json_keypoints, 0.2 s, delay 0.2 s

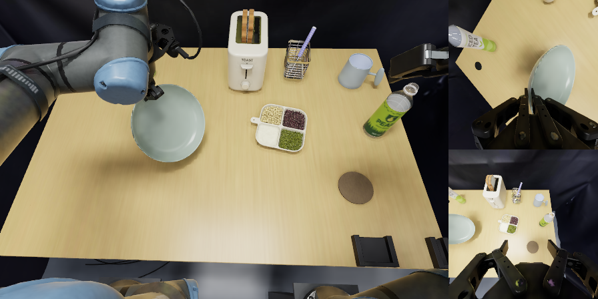R 379 -310 422, 48 -1 -88, 0 -100 1, 87. L 510 222 212, 16 18 -97, -63 -74 -24, 7. Camera 74 -8 740, 46 3 -89, 3 -100 -2
{"right": {"points": [321.4, -309.5, 526.9, 378.9, -256.8, 421.1, 379.0, -364.2, 422.1]}, "left": {"points": [491.5, 200.7, 328.2, 501.5, 211.8, 208.3, 518.7, 232.1, 214.8]}}

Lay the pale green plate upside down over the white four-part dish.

{"left": {"points": [438.8, 124.5, 359.8, 477.4, 152.6, 249.2, 491.9, 163.2, 258.8]}}
